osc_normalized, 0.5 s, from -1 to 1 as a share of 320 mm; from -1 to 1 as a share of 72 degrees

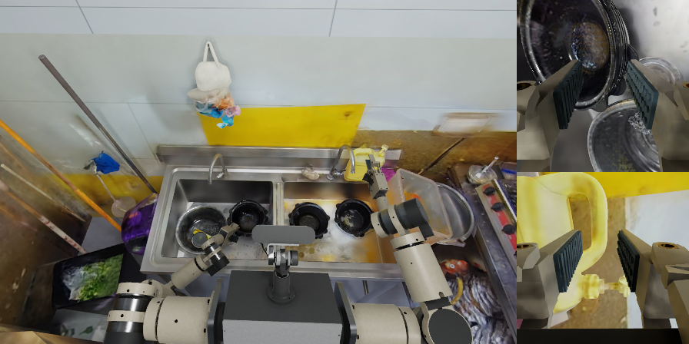R 679 -411 229, 100 5 -3, 4 -6 100, 29. L 451 193 -88, 51 -24 -82, -72 40 -57, 35. Camera -103 46 1269, 56 3 -83, 4 -100 -1

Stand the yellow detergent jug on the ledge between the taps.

[0.039, 0.005, 0.001, 0.000, 0.000, 0.000, 0.23, 0.000, 0.000, 0.000, 0.000, 0.000, 0.000, 0.07]
